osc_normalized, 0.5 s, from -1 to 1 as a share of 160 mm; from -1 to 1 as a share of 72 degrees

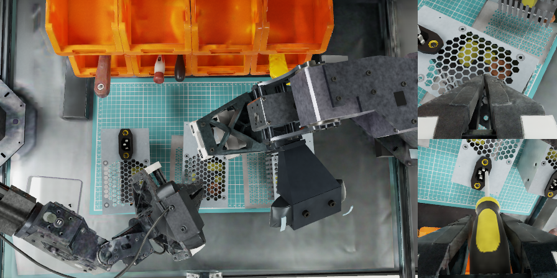R -71 -45 308, 2 25 -97, -31 92 23, 25. L -146 8 165, 43 -62 -66, -87 -47 -12, 0. Camera -161 1 806, 16 -2 -99, -2 -100 2

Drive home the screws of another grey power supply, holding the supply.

[0.096, 0.000, -0.004, -0.003, -0.062, 0.254, 1.00, -0.001, 0.000, 0.000, 0.000, 0.000, 0.000, 1.00]
